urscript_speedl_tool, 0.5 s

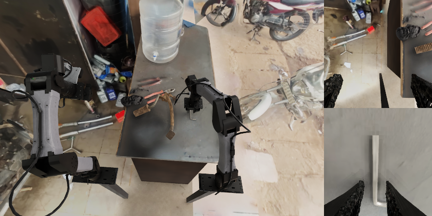R 194 904 544, 0 100 -1, 100 0 -5, 33. L -340 620 456, 1 88 48, 100 2 -6, 94. Camera 922, 2 85 53, 100 -2 0

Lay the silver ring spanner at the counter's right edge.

speedl(in_tool([-0.021, 0.072, -0.094, 0.01, 0.31, -0.10]), a=5) # right
rq_move(164) # right
speedl(in_tool([0.000, 0.000, 0.000, 0.00, 0.00, 0.00]), a=5) # left
rq_move(0) # left
